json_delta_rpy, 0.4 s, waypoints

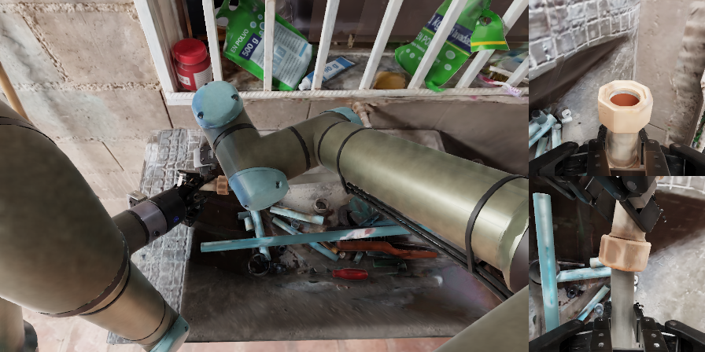R 468 14 240, 15 -14 -98, 99 9 14, 23. L 465 115 236, 72 -52 -47, 52 -5 85, 33. Camera 78 2 892, 53 -2 -85, -2 -100 2

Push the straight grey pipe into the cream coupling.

{"right": {"position": {"x": 0.3, "y": 7.1, "z": -0.6}, "grip": 0.00}, "left": {"position": {"x": -0.1, "y": 0.1, "z": -0.1}, "grip": 0.00}}
